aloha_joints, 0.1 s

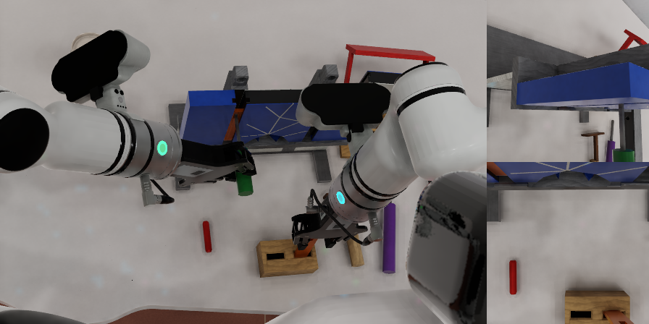R joints 75 97 27 97 73 -74 -87, 212 -50 100, -3 0 -100, 5 -100 0, 30. L joints -28 -67 142 108 -94 -25 -38, 276 59 178, 17 -69 -70, 3 -71 71, 17. Camera -2 201 860, 38 -20 -90, -8 -98 18
[-0.485, -1.168, 2.481, 1.880, -1.644, -0.444, -0.664, 0.27, 1.306, 1.699, 0.467, 1.697, 1.270, -1.289, -1.523, 0.48]

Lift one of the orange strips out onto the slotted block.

[-0.490, -1.169, 2.480, 1.879, -1.646, -0.447, -0.665, 0.00, 1.316, 1.684, 0.481, 1.711, 1.286, -1.303, -1.519, 0.49]
